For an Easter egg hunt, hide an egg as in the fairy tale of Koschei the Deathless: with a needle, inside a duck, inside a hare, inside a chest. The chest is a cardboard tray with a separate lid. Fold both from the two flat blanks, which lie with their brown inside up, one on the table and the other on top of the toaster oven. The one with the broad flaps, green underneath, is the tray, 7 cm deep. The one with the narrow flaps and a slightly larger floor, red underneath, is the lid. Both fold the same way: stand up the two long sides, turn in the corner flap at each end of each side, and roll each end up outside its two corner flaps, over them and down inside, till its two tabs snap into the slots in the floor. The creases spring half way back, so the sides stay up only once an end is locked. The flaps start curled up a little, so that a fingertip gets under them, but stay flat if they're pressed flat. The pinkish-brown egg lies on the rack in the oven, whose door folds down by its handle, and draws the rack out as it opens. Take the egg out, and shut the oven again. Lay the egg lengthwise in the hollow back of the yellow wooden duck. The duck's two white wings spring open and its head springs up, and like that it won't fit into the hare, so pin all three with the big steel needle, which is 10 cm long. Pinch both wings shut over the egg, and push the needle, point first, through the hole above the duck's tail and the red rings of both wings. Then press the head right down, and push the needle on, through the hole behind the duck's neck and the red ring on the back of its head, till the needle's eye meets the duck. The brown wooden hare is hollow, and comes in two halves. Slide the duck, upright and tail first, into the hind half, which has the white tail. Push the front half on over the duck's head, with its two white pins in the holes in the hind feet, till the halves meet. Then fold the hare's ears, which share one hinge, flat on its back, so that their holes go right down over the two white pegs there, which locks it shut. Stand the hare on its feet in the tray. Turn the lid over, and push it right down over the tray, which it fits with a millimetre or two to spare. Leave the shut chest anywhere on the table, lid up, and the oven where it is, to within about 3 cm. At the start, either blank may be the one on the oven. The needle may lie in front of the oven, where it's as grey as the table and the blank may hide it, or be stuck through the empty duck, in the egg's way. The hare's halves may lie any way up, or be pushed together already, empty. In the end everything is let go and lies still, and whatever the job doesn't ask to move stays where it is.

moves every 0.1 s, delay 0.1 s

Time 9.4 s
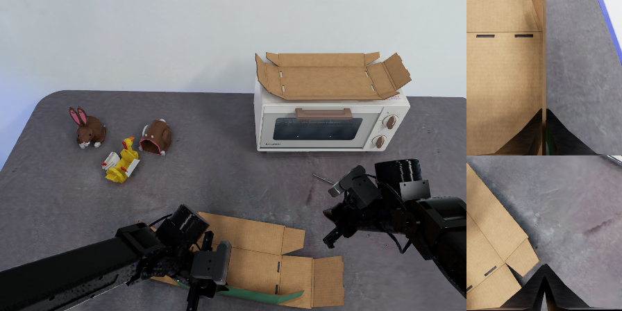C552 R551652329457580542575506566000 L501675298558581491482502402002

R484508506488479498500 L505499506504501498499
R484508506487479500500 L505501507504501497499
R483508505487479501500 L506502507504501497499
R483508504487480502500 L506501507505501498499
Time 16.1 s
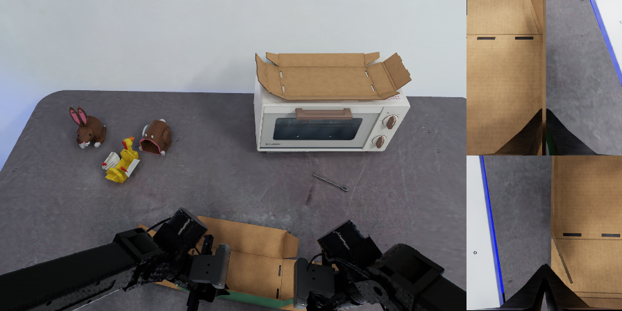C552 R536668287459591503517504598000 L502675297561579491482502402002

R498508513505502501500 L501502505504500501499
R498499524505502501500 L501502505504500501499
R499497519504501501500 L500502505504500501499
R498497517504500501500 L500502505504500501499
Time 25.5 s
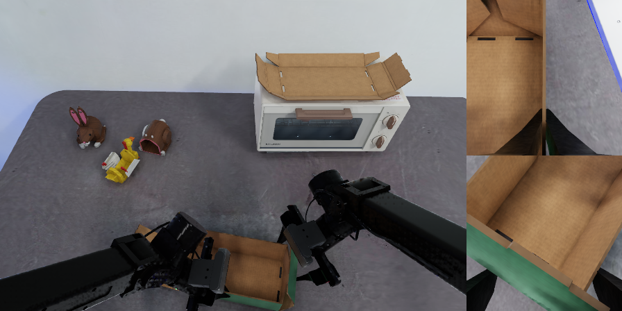C552 R533673311450586486464494593078 L502675295562578492481505402002

R495497497487516504494 L501502508505499501499
R495497497486516503500 L500502508505499501499
R496495498483513504500 L500502508505499501499
R498494499481510505500 L501502508505499501499
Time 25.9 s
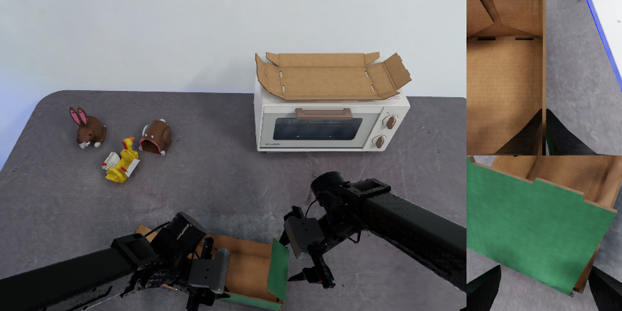C552 R531672310444581482481508598072 L502675295562578492481505402002

R497493500481508506500 L501502507505499501499
R496492501481508507500 L501502508505499501499
R493490502483511507500 L500502508505499501499
R492490502484513507500 L500502508505499501499
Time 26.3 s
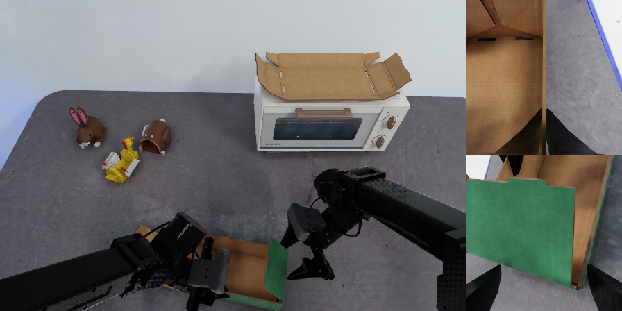C552 R531671309437571469491532594072 L502675295562578492481505402002

R492492504486515505506 L501502508505499501499
R494494504486515503506 L501502508505499501499
R493499506494517499500 L501502508505499501499
R492503507501518495500 L500502508505499501499
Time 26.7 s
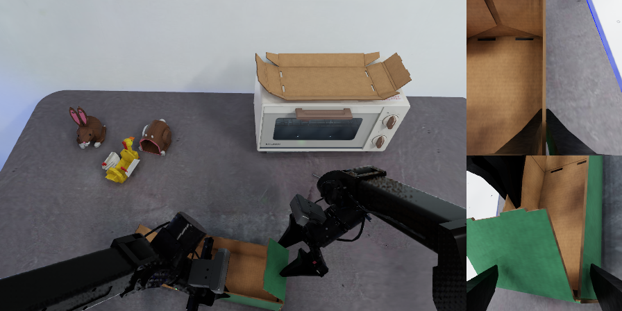C552 R527667309426560470505550587078 L502675295562578492481505402002

R491507508508508490500 L500502508505499501499
R492509509510499488500 L501502507505499501499
R497509508508497489500 L501502507505499501499
R501510508508495487500 L500502508505499501499
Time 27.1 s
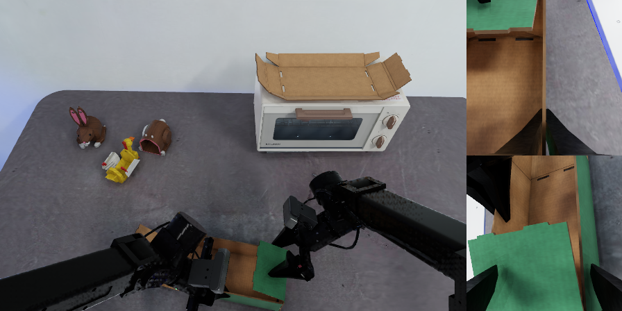C552 R523668309428566478515545588078 L502675295562578492481505402002

R502512508509493484500 L500502508505499501499
R503511507508494486500 L501502508505499501499
R505512506507495483495 L501502507505499501499
R506513505507495479495 L501502508505499501499
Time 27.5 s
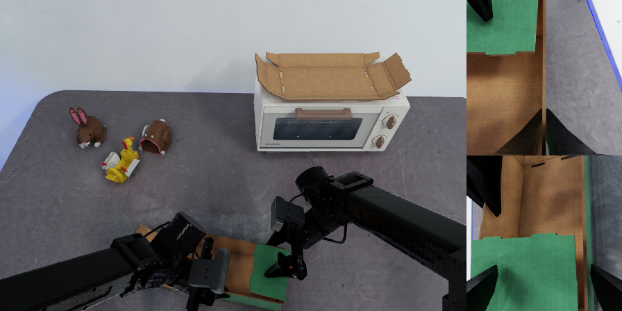C552 R522670310439576478514538591077 L502675295562578492481505402002

R506512505506497483500 L501502508505499501499
R507509505504499490500 L500502508505499501499
R508506505502501494500 L500502508505499501499
R507506505502500494500 L501502508505499501499
